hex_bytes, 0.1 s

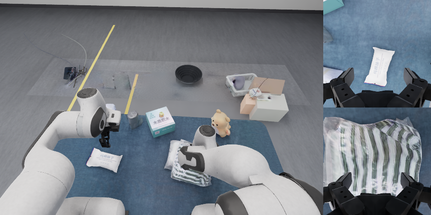R 198 965 390, 0 100 0, -24 0 -97, 85. L -258 771 427, 2 100 -1, 1 -1 -100, 85. Camera 1072, 0 78 63, 100 0 0

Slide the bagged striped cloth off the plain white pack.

7F87FD819802802814003800800800800800800003
